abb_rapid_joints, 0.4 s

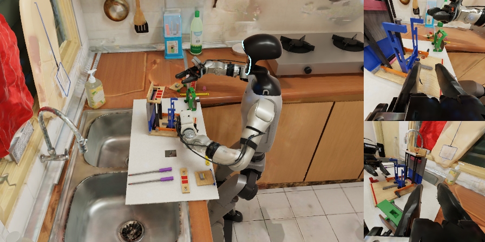R joints -13 -64 5 6 52 -2 46, 347 -190 140, 69 72 -5, 72 -68 18, 28. L joints -25 50 -29 -6 -48 15 -44, 296 38 76, 27 -92 -27, -95 -30 7, 28. Camera 143 1033 919, 12 -76 -64, -99 -16 0
T_ROB_R: MoveAbsJ [-13.3,-64.4,5.0,6.0,51.7,-2.4,46.1], vmax, fine, tool0;
T_ROB_R: g_MoveTo 28.0;
T_ROB_L: MoveAbsJ [-25.2,50.0,-28.9,-6.5,-48.4,15.4,-43.8], vmax, fine, tool0;
T_ROB_L: g_MoveTo 27.7;

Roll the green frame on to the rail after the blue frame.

T_ROB_R: MoveAbsJ [-13.5,-64.3,5.1,6.0,51.7,-2.3,46.1], vmax, fine, tool0;
T_ROB_R: g_MoveTo 28.4;
T_ROB_L: MoveAbsJ [-25.0,48.1,-31.8,-11.8,-47.1,18.0,-37.9], vmax, fine, tool0;
T_ROB_L: g_MoveTo 26.9;
